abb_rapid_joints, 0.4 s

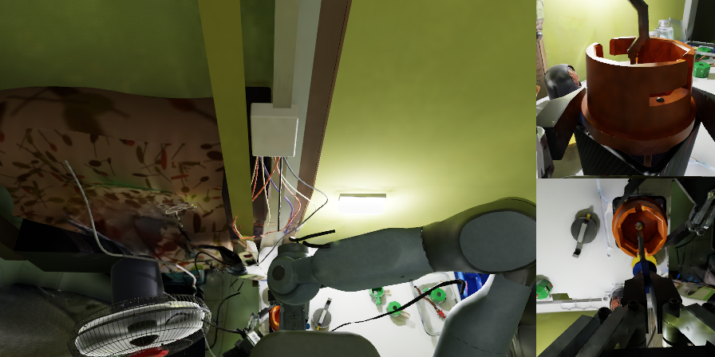R joints -110 -79 88 124 24 -3 -53, 278 11 237, 10 1 -99, -4 100 1, 6. L joints 108 -70 -21 -114 -4 -21 29, 269 9 110, 67 -74 -8, -74 -67 0, 82. Camera 15 54 1300, 49 1 -87, 2 -100 0
T_ROB_R: MoveAbsJ [-110.0,-78.7,88.4,124.2,23.6,-2.5,-53.0], vmax, fine, tool0;
T_ROB_R: g_MoveTo 5.8;
T_ROB_L: MoveAbsJ [107.6,-69.8,-20.6,-113.7,-4.3,-20.6,28.8], vmax, fine, tool0;
T_ROB_L: g_MoveTo 81.8;

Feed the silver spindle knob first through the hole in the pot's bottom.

T_ROB_R: MoveAbsJ [-111.9,-79.8,90.2,128.0,20.9,-10.2,-52.8], vmax, fine, tool0;
T_ROB_R: g_MoveTo 0.0;
T_ROB_L: g_MoveTo 41.2;
